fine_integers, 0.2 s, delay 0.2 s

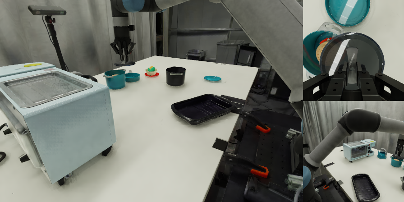R 808 -125 161, 0 0 -100, -90 -43 0, 12. Camera 187 496 348, 52 -72 -45, -82 -58 -3
80814,-12533,16123,-26517,16782,3,1184

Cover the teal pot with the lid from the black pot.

82335,-11225,15555,-26515,16773,-19,20
